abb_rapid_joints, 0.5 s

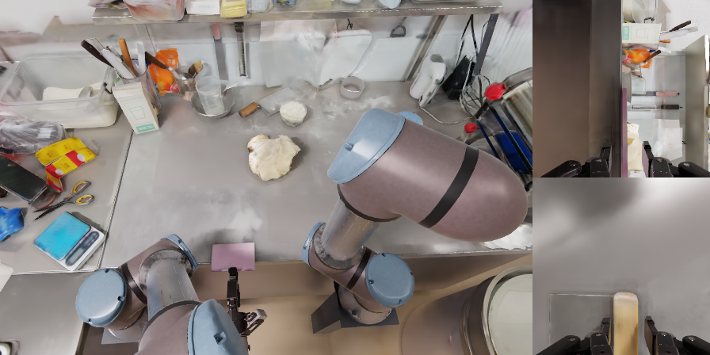R joints 54 -91 140 -142 -90 -8, 371 -437 40, 5 -3 -100, 47 88 0, 37. L joints -56 -50 136 -85 -57 -90, 88 52 5, 100 0 1, -1 -1 100, 34. Camera -143 -31 923, 53 -3 -85, -6 -100 0
T_ROB_R: MoveAbsJ [53.6,-91.1,140.2,-141.8,-89.6,-7.9], vmax, fine, tool0;
T_ROB_R: g_MoveTo 37.5;
T_ROB_L: MoveAbsJ [-56.1,-49.6,135.5,-85.2,-56.9,-89.5], vmax, fine, tool0;
T_ROB_L: g_MoveTo 34.0;

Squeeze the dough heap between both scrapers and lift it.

T_ROB_R: MoveAbsJ [53.5,-90.4,140.6,-142.7,-89.6,-7.9], vmax, fine, tool0;
T_ROB_R: g_MoveTo 37.1;
T_ROB_L: MoveAbsJ [-55.4,-49.9,136.2,-85.8,-56.0,-89.6], vmax, fine, tool0;
T_ROB_L: g_MoveTo 34.4;
